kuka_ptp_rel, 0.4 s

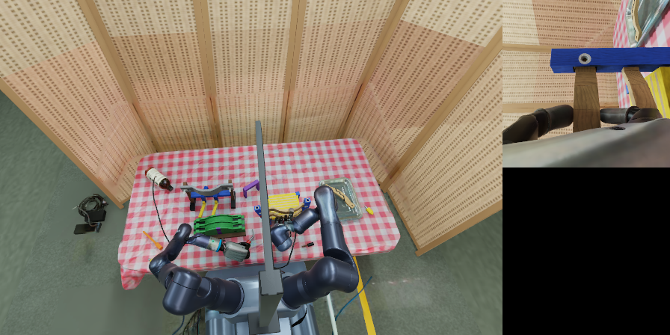R joints 77 -94 35 -123 47 99 133, 351 -170 171, 79 -61 -1, 0 1 -100, 25, tips -10 93 117, -27 114 147, -30 76 98, -43 78 82, -58 81 72. L joints -30 -114 -62 -46 -124 80 10, 253 56 14, 45 -37 -81, -66 -75 -2, 19, tips -3 93 114, 16 110 146, 17 78 90, 32 83 76, 51 85 69. Camera -151 23 1282, 56 -2 -83, -7 -100 -2

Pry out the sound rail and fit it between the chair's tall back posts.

R: GRIP(0.0)
L: PTP_REL {A1 -1.51, A2 -1.03, A3 -0.55, A4 4.04, A5 -0.47, A6 1.67, A7 1.80}
L: GRIP(34.5)
L: SET_thumb({thumb_x 0.5, thumb_y -1.6, thumb_z 3.7})
L: SET_index({index_x -0.1, index_y 4.1, index_z 1.5})
